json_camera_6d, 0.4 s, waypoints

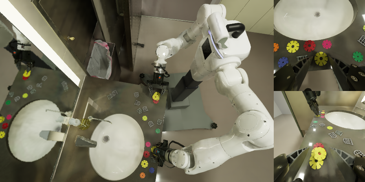R 132 24 1070, -8 95 29, -100 -9 3, 54. L 115 369 986, -40 16 90, 27 -92 28, 51. Camera 1071, 0 -31 -95
{"right": {"position": [0.132, 0.024, 1.070], "rotation": [-0.053, 0.290, -0.956, -0.995, -0.093, 0.027], "gripper": 0.054}, "left": {"position": [0.115, 0.369, 0.986], "rotation": [-0.874, -0.357, -0.329, 0.269, -0.920, 0.285], "gripper": 0.051}}

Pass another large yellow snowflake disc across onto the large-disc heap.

{"right": {"position": [0.132, 0.024, 1.070], "rotation": [-0.054, 0.289, -0.956, -0.995, -0.092, 0.028], "gripper": 0.054}, "left": {"position": [0.113, 0.372, 0.995], "rotation": [-0.872, -0.360, -0.330, 0.271, -0.919, 0.287], "gripper": 0.050}}
